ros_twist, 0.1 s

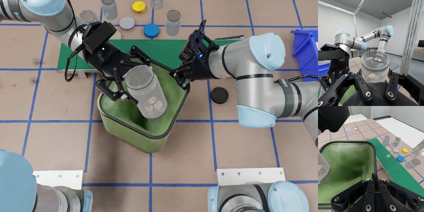R 375 -76 274, 28 55 -79, 89 -46 0, 6. L 259 6 391, -62 -77 -14, -78 63 0, 75. Camera 0 -5 926, 38 -3 -93, -2 -100 3

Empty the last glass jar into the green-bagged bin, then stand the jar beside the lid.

right_twist: {linear: {x: 0.000, y: 0.000, z: 0.000}, angular: {x: 0.00, y: 0.00, z: 0.00}}
right_gripper: {position: 0.000}
left_twist: {linear: {x: 0.003, y: 0.001, z: 0.003}, angular: {x: 0.00, y: 0.00, z: 0.00}}
left_gripper: {position: 0.034}
